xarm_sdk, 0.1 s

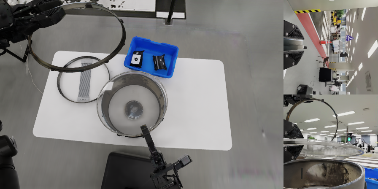R 334 3 250, 83 56 2, 2 0 -100, 13. L 598 303 558, 59 -81 -2, -81 -59 -3, 24. Camera 304 7 861, 28 5 -96, 19 -98 0
right.set_servo_cartesian([334.3, 2.9, 250.4, -89.0, -0.4, -55.7])
right.set_gripper_position(111)
left.set_servo_cartesian([597.8, 303.2, 557.9, -122.0, -87.8, -111.8])
left.set_gripper_position(197)

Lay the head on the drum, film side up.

right.set_servo_cartesian([335.2, 2.8, 254.3, -88.4, -0.2, -55.7])
right.set_gripper_position(0)
left.set_servo_cartesian([598.0, 303.3, 557.7, -120.2, -87.7, -113.5])
left.set_gripper_position(0)
